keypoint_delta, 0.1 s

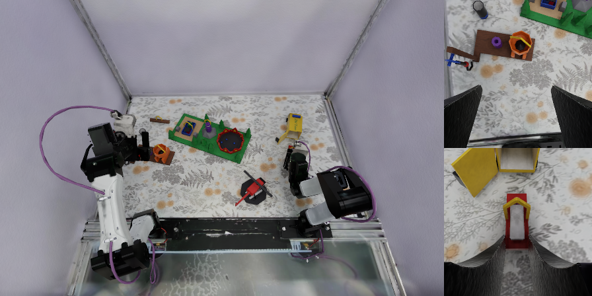R 315 923 491, 21 38 90, 98 -3 -21, 30. L -327 702 414, 6 64 76, 100 0 -8, 88. Camera 965, -2 86 51, 100 2 0

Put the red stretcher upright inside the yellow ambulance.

R501492514530472503473475515 L500500500504500500495500500
